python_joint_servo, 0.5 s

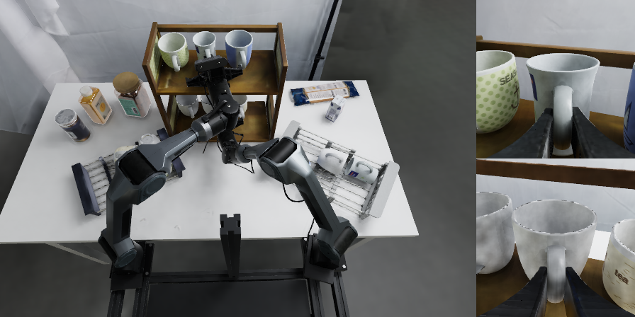R joints 60 139 -79 39 -48 -24, 496 39 81, 94 27 -21, 27 -96 1, 13. L joints -51 117 -102 -87 -62 77, 494 46 338, 97 24 -4, 24 -97 4, 13. Camera -162 -22 900, 49 -2 -87, -2 -100 0
right.servo_j([1.055, 2.430, -1.372, 0.689, -0.834, -0.427])
right.gripper.move(0.013)
left.servo_j([-0.891, 2.043, -1.782, -1.517, -1.076, 1.345])
left.gripper.move(0.013)

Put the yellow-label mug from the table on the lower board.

right.servo_j([1.054, 2.426, -1.372, 0.703, -0.815, -0.440])
right.gripper.move(0.000)
left.servo_j([-0.897, 2.049, -1.760, -1.485, -1.057, 1.331])
left.gripper.move(0.000)
